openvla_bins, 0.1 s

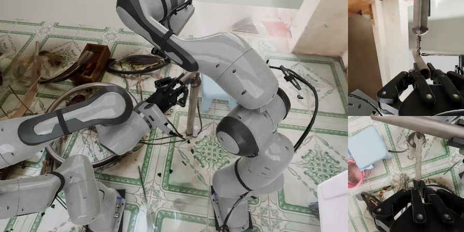R -22 -217 802, 21 54 82, -45 79 -41, 12. L 38 -127 742, 66 -66 36, -75 -58 33, 27. Camera 1131, -2 -52 -86

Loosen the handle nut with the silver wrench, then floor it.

130 127 129 128 130 132 0 128 128 128 128 128 128 0
